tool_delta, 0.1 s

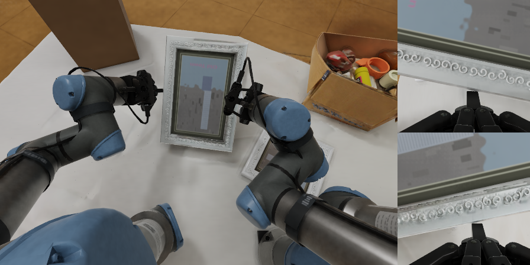R 142 567 380, -7 75 65, 31 -60 73, 0. L -144 569 426, 45 71 54, 7 58 -81, 0. Camera 745, -1 91 43, 100 1 0

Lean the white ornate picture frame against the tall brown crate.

R547514512493506494500 L469481483510500499500
